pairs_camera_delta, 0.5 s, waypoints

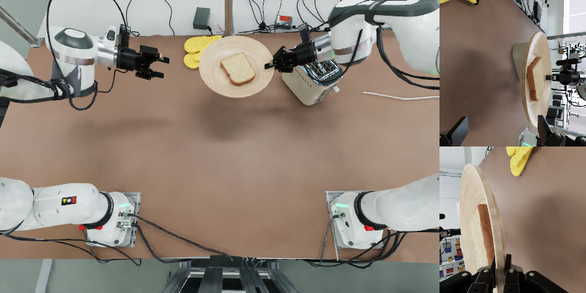R 197 -322 816, -85 14 51, 53 30 79, 12. L -205 -300 779, 88 7 46, 46 -31 -83, 88. Camera 935, -3 -32 -95

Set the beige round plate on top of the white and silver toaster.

R: position x=+87 y=-8 z=+6 rotation rx=+0.4 ry=+0.1 rz=-0.1 grip=-12 | L: position x=-17 y=+7 z=-7 rotation rx=-1.1 ry=-1.2 rz=+0.6 grip=+1
